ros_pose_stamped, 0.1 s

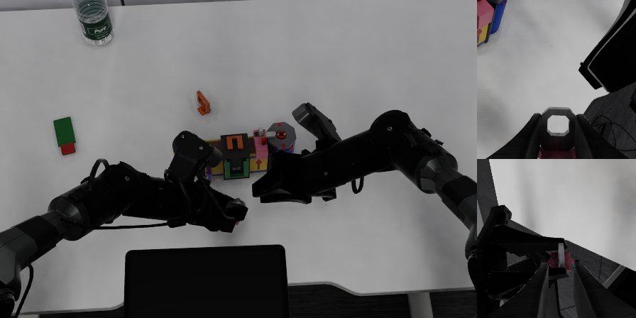R 236 -43 175, -1 80 -60, -5 -60 -80, 18. L 222 4 145, 15 -71 -69, -67 -59 46, 24. Camera -193 17 1144, 45 -2 -89, -5 -100 0
right_pose: {position: {x: 0.2355, y: -0.0430, z: 0.1751}, orientation: {x: -0.894, y: 0.020, z: 0.017, w: 0.448}}
right_gripper: {position: 0.0181}
left_pose: {position: {x: 0.2218, y: 0.0037, z: 0.1454}, orientation: {x: 0.867, y: -0.306, z: 0.205, w: 0.336}}
left_gripper: {position: 0.0235}

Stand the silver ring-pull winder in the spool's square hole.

right_pose: {position: {x: 0.2384, y: -0.0447, z: 0.1761}, orientation: {x: -0.896, y: 0.013, z: 0.001, w: 0.445}}
right_gripper: {position: 0.0168}
left_pose: {position: {x: 0.2195, y: 0.0037, z: 0.1454}, orientation: {x: 0.860, y: -0.314, z: 0.209, w: 0.345}}
left_gripper: {position: 0.0121}
